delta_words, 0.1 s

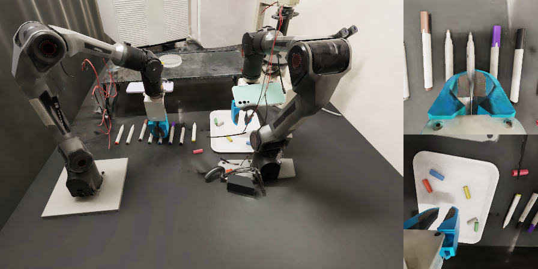R 139 510 711, -3 99 12, -100 -3 -5, 26. L -158 556 695, 0 97 23, 100 0 1, 10. Camera 569, -1 62 78, 100 1 0

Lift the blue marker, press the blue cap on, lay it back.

R right 7 near 16 tipaway 4 ccw 17 tipright 2 open 1 L left 1 up 17 near 2 tipaway 0 close 10
